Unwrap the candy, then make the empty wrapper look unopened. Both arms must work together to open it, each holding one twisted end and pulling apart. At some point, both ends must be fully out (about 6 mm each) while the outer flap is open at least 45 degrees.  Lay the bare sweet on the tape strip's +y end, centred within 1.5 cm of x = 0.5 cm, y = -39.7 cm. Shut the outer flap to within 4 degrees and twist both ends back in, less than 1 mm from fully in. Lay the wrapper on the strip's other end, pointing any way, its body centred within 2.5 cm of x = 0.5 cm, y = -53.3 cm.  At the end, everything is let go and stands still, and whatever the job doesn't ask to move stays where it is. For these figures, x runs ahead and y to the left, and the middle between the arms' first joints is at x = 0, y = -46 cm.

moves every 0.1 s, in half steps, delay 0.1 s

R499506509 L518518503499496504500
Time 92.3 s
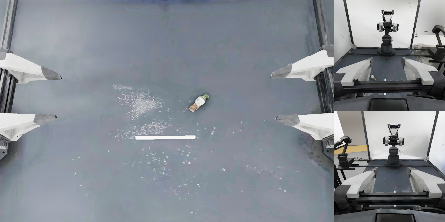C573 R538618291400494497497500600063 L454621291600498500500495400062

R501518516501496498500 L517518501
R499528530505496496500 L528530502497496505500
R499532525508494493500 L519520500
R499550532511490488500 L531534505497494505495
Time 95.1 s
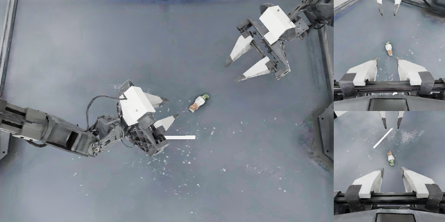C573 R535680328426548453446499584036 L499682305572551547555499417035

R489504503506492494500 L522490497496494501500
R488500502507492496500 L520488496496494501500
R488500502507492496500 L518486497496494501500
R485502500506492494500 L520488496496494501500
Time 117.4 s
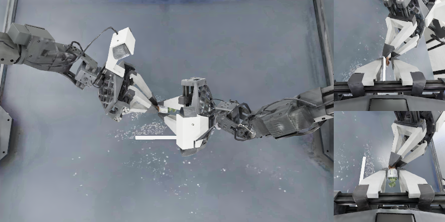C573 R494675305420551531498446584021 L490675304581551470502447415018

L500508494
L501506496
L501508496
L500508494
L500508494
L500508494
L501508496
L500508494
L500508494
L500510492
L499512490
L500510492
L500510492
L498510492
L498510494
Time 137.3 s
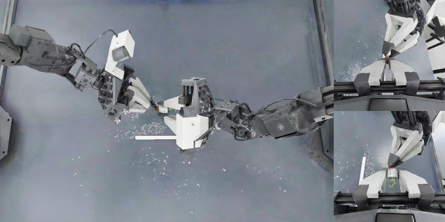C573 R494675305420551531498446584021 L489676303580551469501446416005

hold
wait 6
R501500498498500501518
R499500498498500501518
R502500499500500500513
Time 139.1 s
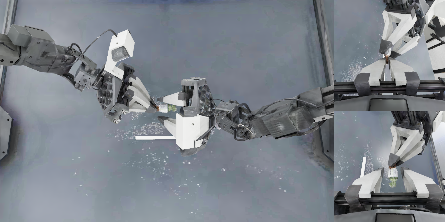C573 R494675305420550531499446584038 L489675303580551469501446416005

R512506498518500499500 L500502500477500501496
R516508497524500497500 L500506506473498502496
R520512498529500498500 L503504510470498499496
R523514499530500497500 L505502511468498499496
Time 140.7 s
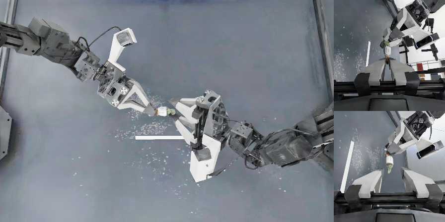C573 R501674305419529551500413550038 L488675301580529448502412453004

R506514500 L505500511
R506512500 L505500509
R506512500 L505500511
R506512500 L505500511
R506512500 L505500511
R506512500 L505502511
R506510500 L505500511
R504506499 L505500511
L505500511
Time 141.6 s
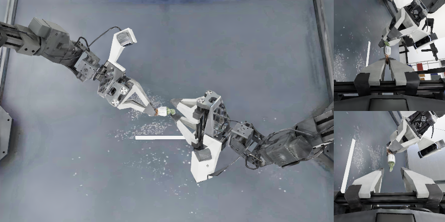C573 R501675306420530551499413549038 L488675301580529448502412453004

L505500511
L505500511
L502500508
L502500506
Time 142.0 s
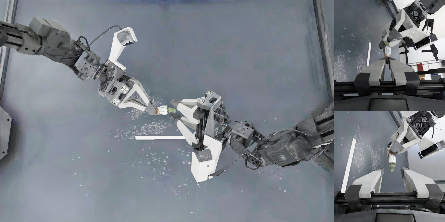C573 R501675305420530551498413549038 L489675302580529448502412453004

hold
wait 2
R499500498500500500494
R498500494500500500494
R498498492500500500488
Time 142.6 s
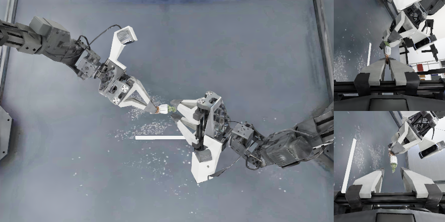C573 R502676305420531551498413549035 L489675302581529448501412453004

R497496490501500502488
R496494495501500502488
R495496497501500502489
R496496499500502500492
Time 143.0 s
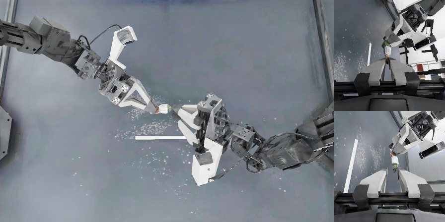C573 R502676304419530551498413549017 L489675302581529448501412453004

R496496499
R493494498
R493494496
R491494497
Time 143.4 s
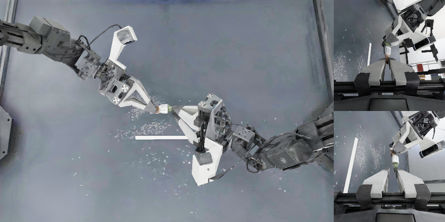C573 R502676304420531552498413549013 L489675302581529448501412453004

R491492497
R491492497
R491492497
R491492497
R491492497
R493494498
R495494497
R498496499
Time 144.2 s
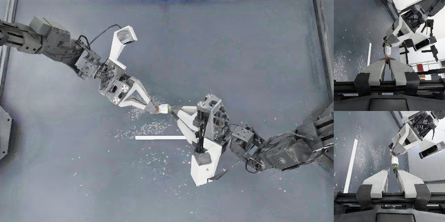C573 R502676304420531552498413549013 L489675303581529448501412453004

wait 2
R499498502
R497496505
R498496507
R498494507
R500496506
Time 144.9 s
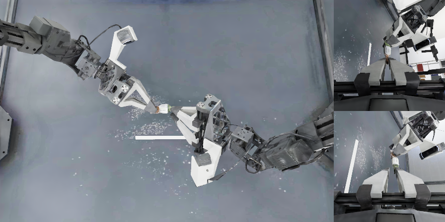C573 R501676304420531551497413549013 L489675303581529448501412453004

R500496506
R500496506
R500496506
R499496504
R499494504
R499496502
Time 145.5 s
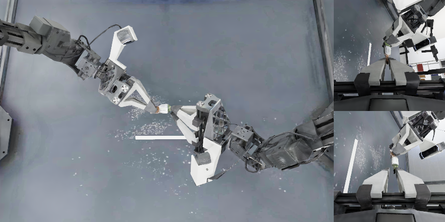C573 R501675304420531551498413549013 L489675303581529448501412453004

R498494501
R501494502
R501494502
R501496502
R498496501
R498496501
R501496502
R501496502
R499494502
R499494502
R499492502
R501494502
R499492502
R499494502
R501496502
hold
R501496502
R498496501
R498496501
R501496502
hold
R498496501
hold
hold
R501498502
R503498503
hold
R501498504
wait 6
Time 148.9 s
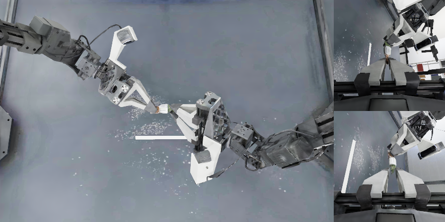C573 R501674305420530551498413549013 L489675303581529448501412453004

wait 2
R501502502
R501504504
R501504502
R501504502
hold
R502506499
R502504499
R502504501
R502506499
R502506501
R502504501
R502504499
R502506499
R502504499
R502504499
R502506501
R502504499
R502504499
R502506501
R502506499
R502504499
hold
R502504499
R502506499
R502504499500500500488
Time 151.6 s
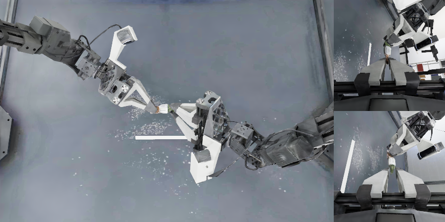C573 R501674305420530551498413549013 L489675303581529448501412453004

R502504501500500500488
hold
hold
hold
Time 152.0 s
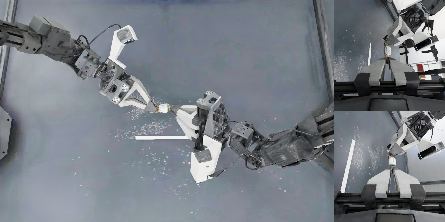C573 R501674305420530551498413549003 L489675303581529449501412453004

R502504499
hold
hold
hold
R501504498
hold
hold
R500502500500500500514
R500502500500500500507
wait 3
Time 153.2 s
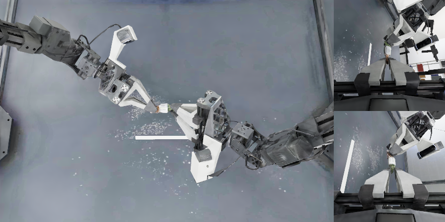C573 R501674305420530551499413549008 L489675303581529449501412453004

R499504498
hold
hold
R498504501
R498504501
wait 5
R499500502
R497500503
R497500503
hold
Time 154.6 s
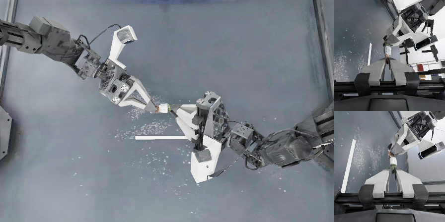C573 R501675305419530551498413549008 L489675303581529449501412453004

R497498503
R498496501
R496496499
R496496501
R496496501
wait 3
R498496499
R496496499
hold
R498498499
R498498499500500500492
R498498501500500500492
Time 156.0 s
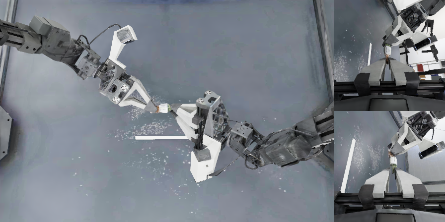C573 R501675306420530551498413549006 L489675303581529449502412453004

hold
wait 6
R498498501500500500514
R498498499500500500506
hold
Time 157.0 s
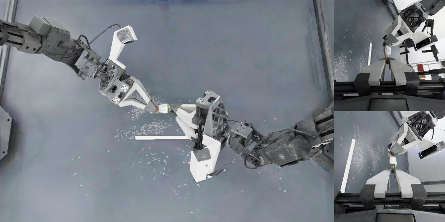C573 R501676306420531551497413550011 L489675303581529449501412453004

R498494501
R498496501
R498496501
hold
R498496499
R498496499
R498496499
R498496499
R498496499
R498496499
R498498499
R498498499
R498496499
R498496499
R498496499
R498496499
R498498499
R498498499
R498498499
R498496499501500502493
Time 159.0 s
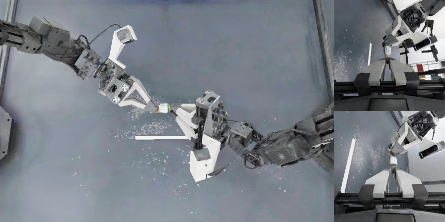C573 R501676306420531551498413549008 L489675303581529449501412453004

R497496497501498502493
R497498497
R497498497
R497498497
R497498497
R497498497
R497498497
R497498497
R497498497
hold
R497498497
R497496497
R497498497
R497498497
R497498497
R498498499
R497498497
hold
R499498498502498501498 L498498501498500501496
R501496498 L498498499496500499496
R503498497504498501498 L496498499
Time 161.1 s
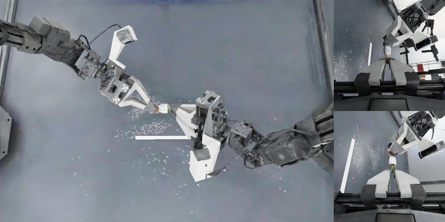C573 R501675306420531551498413549004 L489675303581529449502412453004

R506498498506498500498 L494500500494500500496
R508500498508500500498 L492500500492500500496
R510502499506500500498 L491502499492500500496
R512506498506500500498 L489506499492500502496
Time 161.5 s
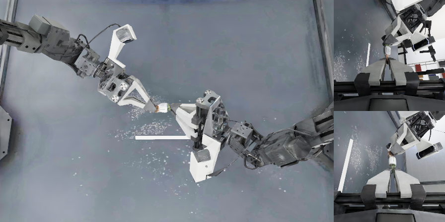C573 R501674306419528552499411546004 L488674303581527448501411455004

R513508500 L487510500492500502496
R515508500 L487512500495500504496
R515510500 L487512500
R515510502 L487512500
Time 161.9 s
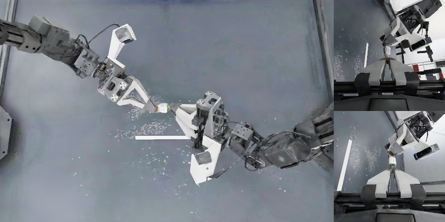C573 R501673306419526552500410544004 L488673302581525447500410457004

R515510502 L487512500
R515512502 L488512502
R515512502 L487514500
R515512500 L488512502
R515512500 L488512502
R515512502 L487514500
R515512500 L488512502
R515510502 L488512502
R513510500 L487514500
R511510501 L487514500
R511510501 L485514500
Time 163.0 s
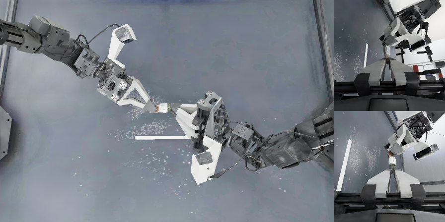C573 R501673306419525552500410544004 L489673302581525447500409458004

R511510501 L485514500
R511510501 L488514502
R511510501 L488514502
R508510500 L486514502
R508510500 L486514502
R509508501 L486514502
R508510500 L487514500
R508510500 L486514502
R508508500 L485514500
R508510500 L488514502
R508510500 L488514502
R508510500 L485514500
R508510500 L485514500
R508508500 L485514500
R509510501 L487514500
R508510500 L487514500
R508510500 L487514500
R508510500 L487514500
R509510501 L486514502
R508510500 L486514502
R509510501 L488514502
R509510501 L488514502
R509510501 L488512502
R509510501 L488514502
R509510501 L488512502
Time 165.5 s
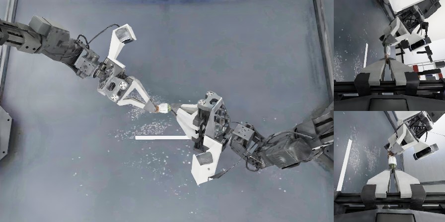C573 R501673306419525552500410544004 L489673302581525447500409458004

R509510501 L488512502
R509510501 L488512502
R509510501 L488512502
R509508501 L488512502
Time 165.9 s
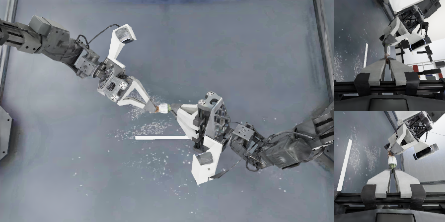C573 R501673306419525552500410544003 L488673302581525447500409457004

R509510501 L489512503
R507508502 L488512502
R506508500 L488512502
R509510501 L488512502
R509510501 L488512502
R507508502 L488512502
R507508502 L488512502
R507508502 L490512501
R507508502 L490512503
R507508502 L490512503
R507508502 L490510503
R507508502 L490512501
R507508502 L490510501
R507508502 L490510503
R507506502 L490510503
R507508502 L490510503
R507506502 L490510503
R505506503 L492510502
R505506503 L490510503
R505506503 L493510504
R505506503 L490510503
R505506503 L492510502
R505506503 L492510502
R505506503 L492510502
R505506503 L492510502
R505504503 L492510502
R502504501 L493508504
R502504501 L492508502
R502504501 L492506502
R503502503 L493506504
L494506502
R503502503 L494508502
L495506504
L494506502
L495506504
L497504503
L498504501
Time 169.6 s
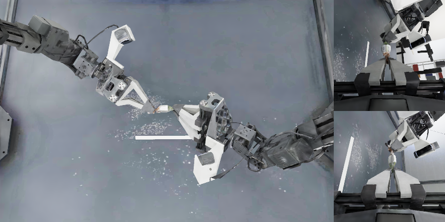C573 R502675306419527552499410544003 L487674302581526447501409458004

L498504501
L497504503
L498504501
hold
L498504501
hold
L498504501
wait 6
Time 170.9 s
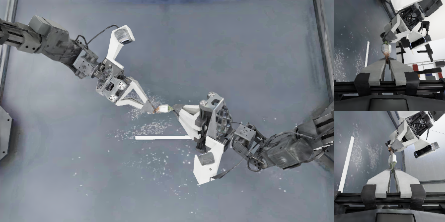C573 R502675306419527552499410544003 L487674302581525447501409458004

hold
hold
hold
hold
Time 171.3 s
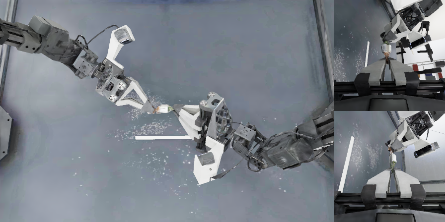C573 R502675306419527552499410544003 L487674302581525447501409458004

hold
hold
hold
hold
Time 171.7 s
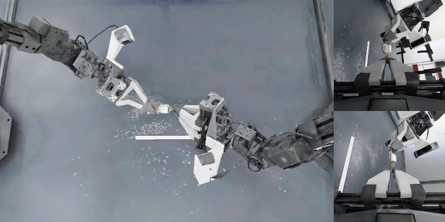C573 R503675306419527552499410544003 L487675302581525447501409458004

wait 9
L498498501
R502500499
L496500501
R504500501 L496500499
L496498501
hold
L496500501
L496498501
L496500501
L496500499
hold
L496500501
hold
hold
hold
L496498501
hold
L496500499
hold
R502500501502500499498 L496500501494500500496
L496500499489500499496
R502500501504500499498 L496500499487500500496
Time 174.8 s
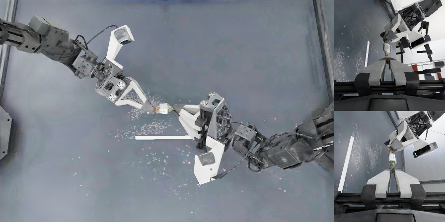C573 R503675306419526552499410544003 L487674303581525447501408460004

R504502499506500498498 L496500499485500500496
L498500499492502500496
R504502501
R504504501
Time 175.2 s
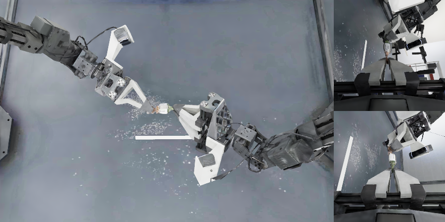C573 R502674306419525552499409542003 L487674302581521446501406466004

R504504501 L496504501
R504504501 L496504501
R504504501 L496504499
R502502501 L496504499
R504504501 L496502501
R504504501
R504504501 L496502499
R502502501 L496502499
R504502501 L496502501
R502502501 L496502501
R502504501499502498520
R504504501501502498520
R502500499502500499515
R499502496 L505494496
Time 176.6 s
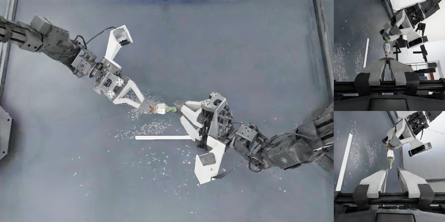C573 R504675306420525554499409542021 L486675303580522445502406466004

R496502495 L505494494
R496502493 L505494496
R496502495 L505494496
R500502494 L505494496
R506502494 L505494496
R517502493 L505494496
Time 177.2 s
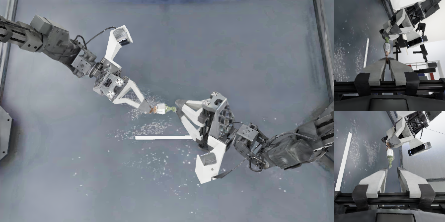C573 R504675307420525555499409541022 L486675303581522445503406466004

R523498493 L505494496
R518496490492498500500 L504502499506500498496
R510492491486498502500 L503508497512500498496
R505494490478496503500 L504516499523500499496
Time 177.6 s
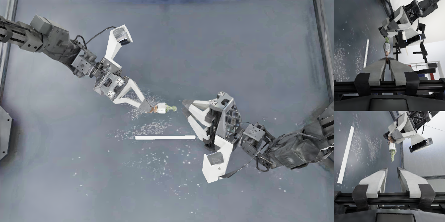C573 R508676307420527554498410543022 L486676303581522446502406465004

R506496492475496501500 L503522497527502500496
R506498494471498501500 L501526498534502500496
R508498500467500502500 L501526498537500499496
R508500500463500501500 L502526499541500498496
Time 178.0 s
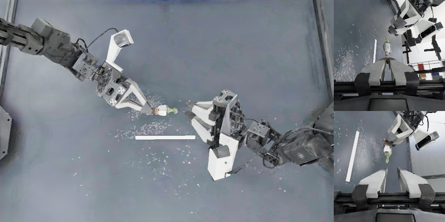C573 R510676305420536548499419558022 L486682303580533451502415447004

R508504500460498500500 L502526499541500498496
R506506498458498500500 L502528501542500500496
R506506498458498500500 L502528501544500499496
R504510499458498500505 L502528501541500498496
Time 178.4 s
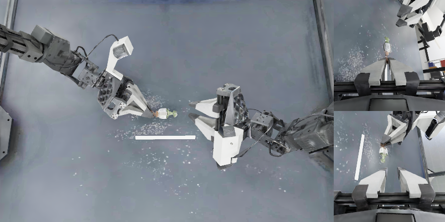C573 R512678305420546538500436577022 L486689304580544460502431427004

R504512499458496498505 L502528499539500499496
R503514497458496498500 L502526499535500500496
R502514499460496498500 L499526498532500501496
R499514498462496499500 L499524498525500501496
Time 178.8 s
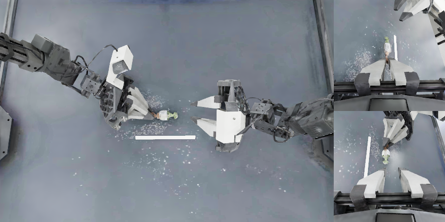C573 R513681305420555524500460592026 L487694304581551471500450413004

R498516499464496498500 L499524498520498502496
R498518499468496499500 L497518497511498503496
R496520499472494498500 L496510495
R498518499482494497500 L497504497
